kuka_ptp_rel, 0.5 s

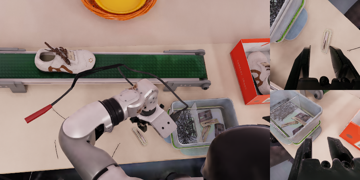R joints 10 -50 -25 11 21 5 74, 228 -284 105, 57 58 -58, 71 -71 -2, 26. L joints -67 47 -70 -3 4 7 -77, 230 52 71, -17 -19 -97, -65 76 -4, 30. Camera -3 195 852, 40 -13 -91, -4 -99 12

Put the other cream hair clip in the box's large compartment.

R: GRIP(25.8)
L: PTP_REL {A1 -1.99, A2 -0.20, A3 -6.87, A4 5.81, A5 1.09, A6 -9.84, A7 3.26}
L: GRIP(33.5)
